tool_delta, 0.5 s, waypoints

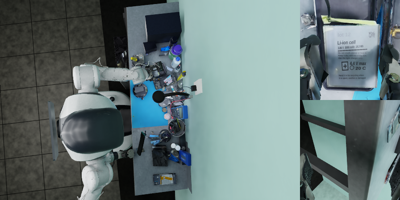R -121 1529 -265, 81 58 11, 58 -82 4, 100. L 48 1462 311, 45 86 25, 33 11 -94, 68. Camera 1510, 2 100 8, 100 -2 0

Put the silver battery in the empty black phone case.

R512498502498502495501 L506493509501499499483
